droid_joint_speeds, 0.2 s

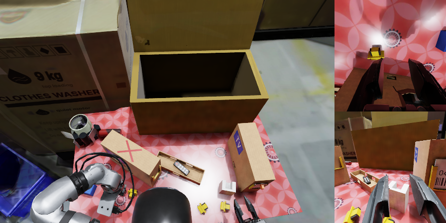R joints 39 -41 14 7 64 -70 44, 137 -254 125, 94 30 17, 30 -95 -2, 32. L joints -114 88 -118 -28 30 -52 -50, 175 192 82, 0 7 -100, 27 96 7, 38. Camera 3 0 899, 55 1 -83, 0 -100 0

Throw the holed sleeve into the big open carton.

[-0.11, -0.09, 0.09, -0.32, -0.68, 0.31, -0.43, 0.08, 0.00, 0.00, 0.00, -0.01, 0.01, 0.00, 0.00, 0.51]
